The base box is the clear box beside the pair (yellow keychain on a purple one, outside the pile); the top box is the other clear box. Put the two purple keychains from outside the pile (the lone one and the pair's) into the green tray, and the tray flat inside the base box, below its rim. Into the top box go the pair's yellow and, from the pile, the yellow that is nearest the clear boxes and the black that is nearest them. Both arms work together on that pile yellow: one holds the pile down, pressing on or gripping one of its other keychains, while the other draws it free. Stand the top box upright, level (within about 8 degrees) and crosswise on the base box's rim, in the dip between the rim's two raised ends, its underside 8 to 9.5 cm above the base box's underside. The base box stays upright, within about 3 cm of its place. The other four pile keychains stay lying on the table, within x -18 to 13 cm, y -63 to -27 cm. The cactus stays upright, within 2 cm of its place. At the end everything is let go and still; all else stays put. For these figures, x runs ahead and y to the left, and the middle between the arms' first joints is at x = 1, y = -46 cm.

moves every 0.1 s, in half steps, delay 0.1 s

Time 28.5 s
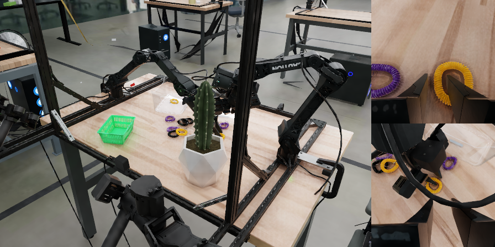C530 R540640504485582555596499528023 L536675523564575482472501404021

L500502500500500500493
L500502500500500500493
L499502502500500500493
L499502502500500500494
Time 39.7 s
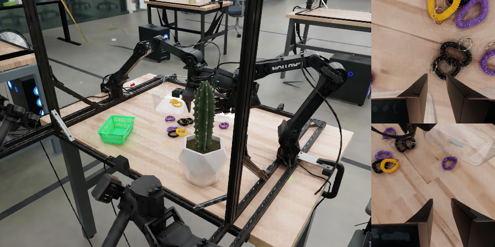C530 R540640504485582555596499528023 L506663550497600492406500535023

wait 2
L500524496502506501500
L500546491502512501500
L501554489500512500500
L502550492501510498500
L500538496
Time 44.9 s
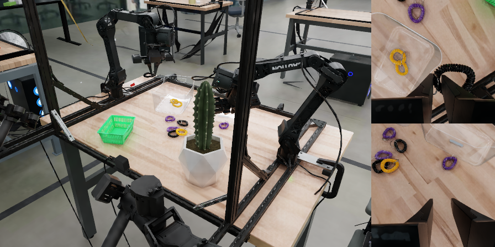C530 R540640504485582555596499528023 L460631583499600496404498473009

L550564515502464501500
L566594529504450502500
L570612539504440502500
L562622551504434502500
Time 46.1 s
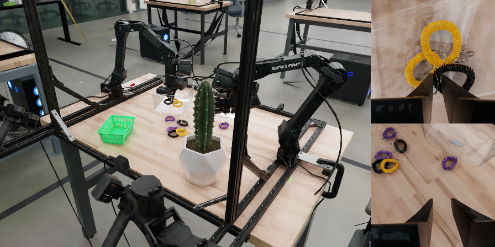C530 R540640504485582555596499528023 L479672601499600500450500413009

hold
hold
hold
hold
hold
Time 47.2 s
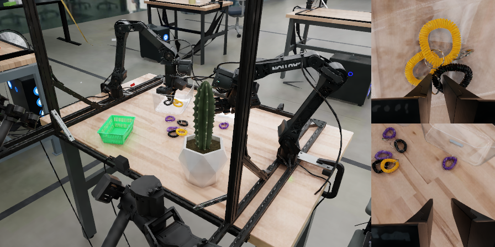C530 R540640504485582555596499528023 L479672601499600500450500413022

hold
hold
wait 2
L500454500
L500410500
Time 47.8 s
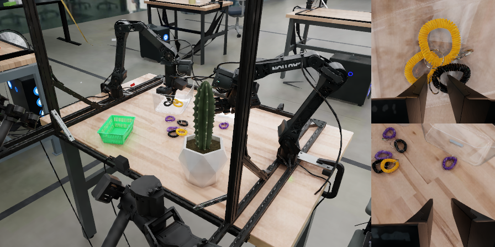C530 R540640504485582555596499528023 L479669600500600500450500413023

L495390491498504499500
L489396482496508500500
L484424468494512499500
L478452461491516500500
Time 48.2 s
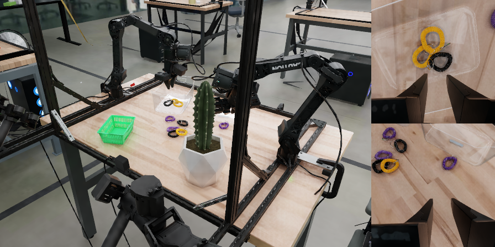C530 R540640504485582555596499528023 L477649597500600498446498416023

L477474454488518497500
L476480451488520497500
L475486451487520499500
L475488451487520499500
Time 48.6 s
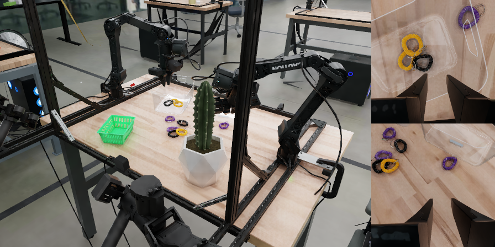C530 R540640504485582555596499528023 L473645588501599490435493424023

L473492450487522499500
L474494448487522499500
L474494448487522499500
L474494448487522499500
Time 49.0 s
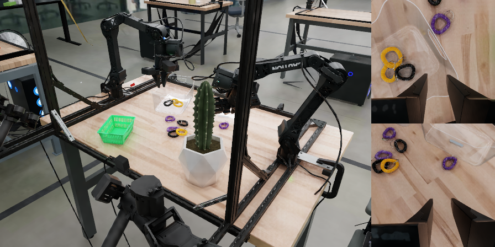C530 R540640504485582555596499528023 L467643577500598481425487435023

L474496448487522499500
L474496448488522497500
L474498448488522497500
L474502448487520499500
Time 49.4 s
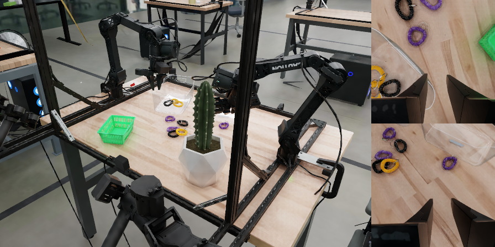C530 R540640504485582555596499528023 L462643567498596473416484449023

L474502448487520499500
L473504450487522499500
L473506450487522499500
L474506448487522499500
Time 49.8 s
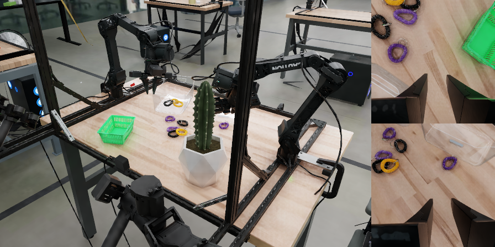C530 R540640504485582555596499528023 L457643557494594465409481463023

L474508448487520499500
L475510449486520496500
L474512448486522496505
L475510451487522499505
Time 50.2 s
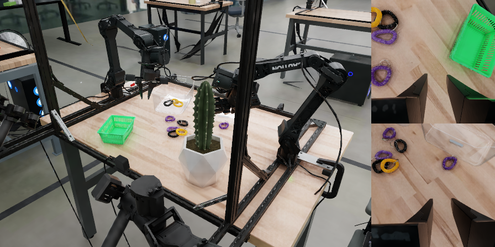C530 R540640504485582555596499528023 L452645546491590458404480479025

L475512451489522499500
L475514451487520499500
L473518450488520497500
L475518451488520497500
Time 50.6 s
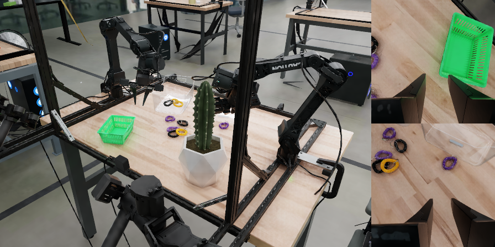C530 R540640504485582555596499528024 L447648537486587453402480493027

L477516454490520498500
L480512462491516500500
L483510470492512498500
L491506482496508500500
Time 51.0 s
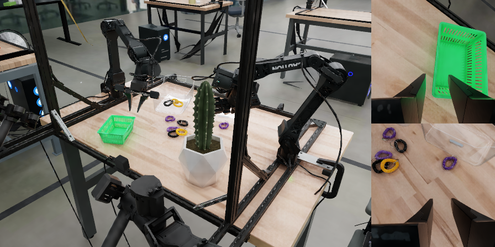C530 R540640504485582555596499528024 L442651528480584449402481507027

L493504486496506500500
L493504486496506500500
L492506485496506498500
L494506489498506499500
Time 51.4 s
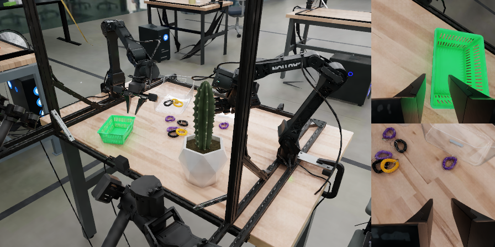C530 R540640504485582555596499528024 L441652526479582447402482511027

L496504489
L496504489498504499500
L495504491
L497504492498504499500
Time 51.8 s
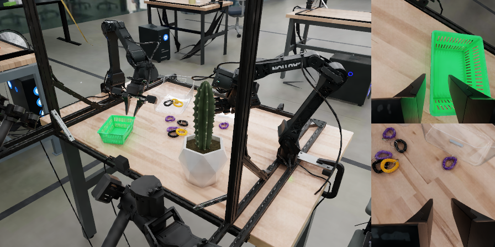C530 R540640504485582555596499528024 L440653524477582447403483515027

L497502492
L498500495
hold
hold
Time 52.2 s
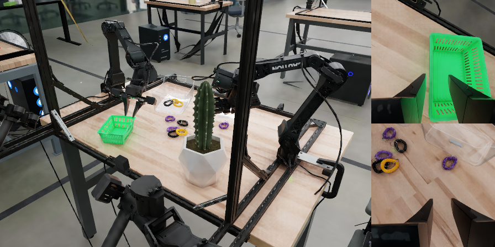C530 R540640504485582555596499528024 L439653523477582447403483516027

hold
L499520493
L498540486499498502500
L496546485
L495542487
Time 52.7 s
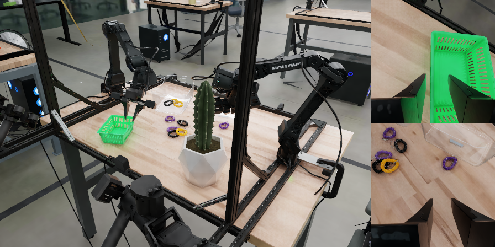C530 R540640504485582555596499528024 L439659521477581446403482515027

L494536489
L495532491
L497530492
L497530492
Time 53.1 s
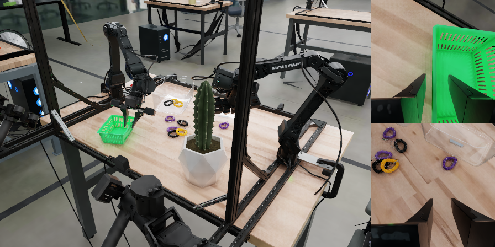C530 R540640504485582555596499528024 L438665519477581446403482515027

L498518495
L498506499
L500500500501500498472
L500500500500500500472
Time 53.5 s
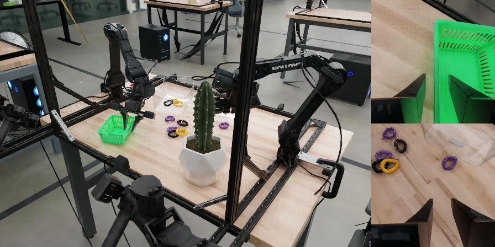C530 R540640504485582555596499528024 L438668518477581447403482515016

L500500500500500500484
hold
hold
hold
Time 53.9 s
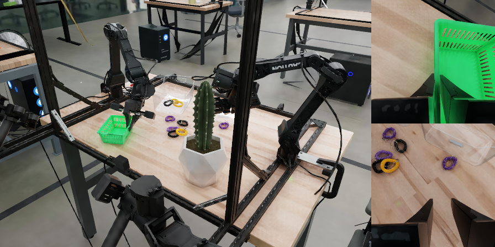C530 R540640504485582555596499528024 L438667518477581446403482515004

L500480500
L500458500
L491432496
L482420492
L487448494
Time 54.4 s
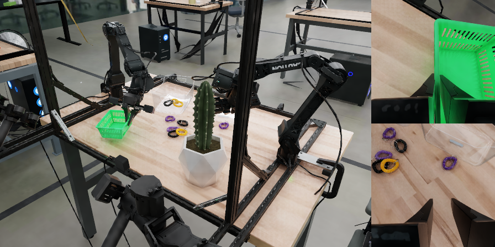C530 R540640504485582555596499528024 L436656517477581447403482515004

L496484498
hold
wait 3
L512496497500496500496
L545490494501486498496
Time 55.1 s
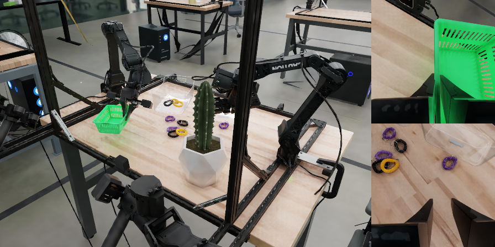C530 R540640504485582555596499528024 L436654517477581447403482515004

L589482493502472496496
L632474496503458495496
L670468509503446493496
L698462531505438494496
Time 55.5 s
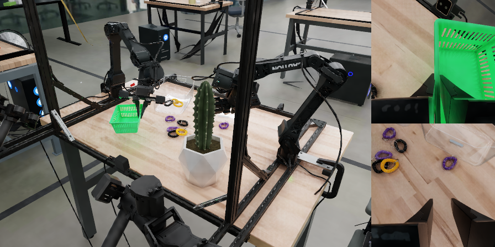C530 R540640504485582555596499528024 L456650516491583444401485493004

L718458558505432494496
L726458588503426493496
L723458618504424491496
L708458641504424491496
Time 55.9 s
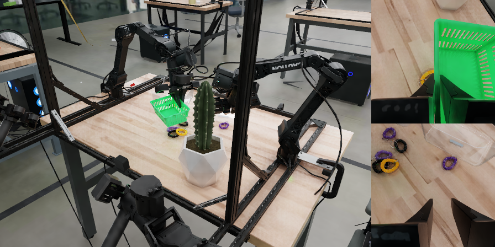C530 R540640504485582555596499528024 L505642532526584452419492442004

L685460662503428493496
L657466670503434495496
L624472664503440495496
L592476643503450495496
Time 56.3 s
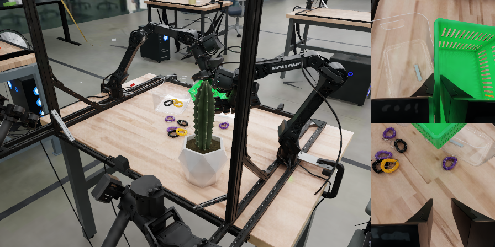C530 R540640504485582555596499528024 L538635565548583473455497411004

L561482610500462496496
L534490569499478497496
L512496526500492500497
hold
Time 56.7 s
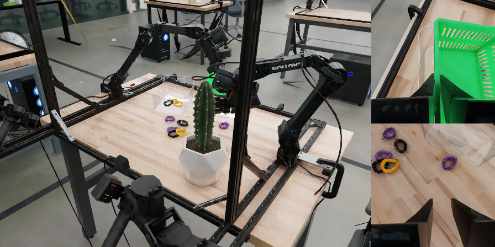C530 R540640504485582555596499528024 L546633581554582482471498404004

hold
hold
hold
L502522496501498498497
L500546491500496500497
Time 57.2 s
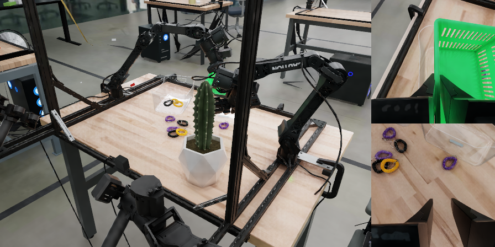C530 R540640504485582555596499528024 L546634580554582482471498404004

L500560491
L500556496
L501556498
L500558500
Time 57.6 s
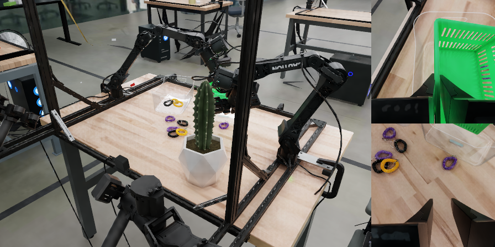C530 R540640504485582555596499528024 L546644579554583483473498404004

L500556500
L502550501
L500534500
L501528498
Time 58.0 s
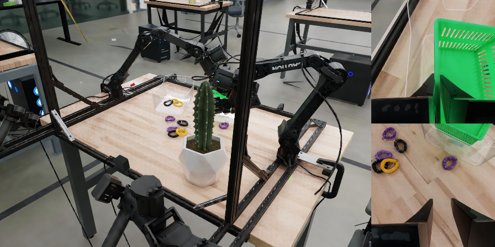C530 R540640504485582555596499528024 L546655579554583483473498404004

L501526498
L500524500
L500520500
L500516500
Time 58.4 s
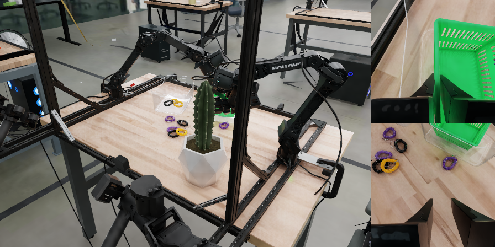C530 R540640504485582555596499528024 L546660579554583483473498404004

L500512500
L500510500
L498510499
L500510500
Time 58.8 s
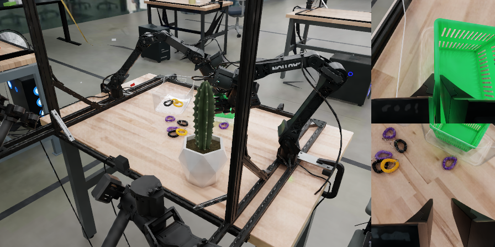C530 R540640504485582555596499528024 L546661579554583483473498404004

L500512500
L500508500
L497506501
L497504501
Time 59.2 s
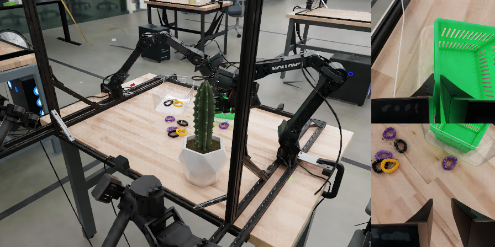C530 R540640504485582555596499528024 L546663579554582483473498404004

L498504499500500500514
L498504499500500500513
L497502501500500500509
L498500499
